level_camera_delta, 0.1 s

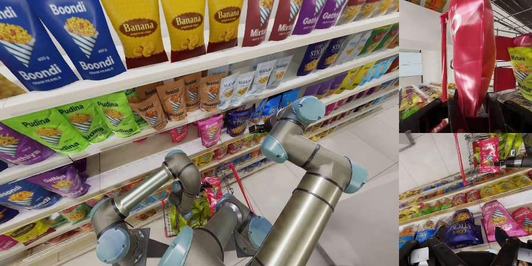R 279 547 454, -3 87 48, -100 0 -7, 87. L 54 1224 432, 78 59 18, -58 80 -13, 43. Camera 972, -1 77 63, 100 2 0

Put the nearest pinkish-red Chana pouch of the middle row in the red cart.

L510603514502500506462
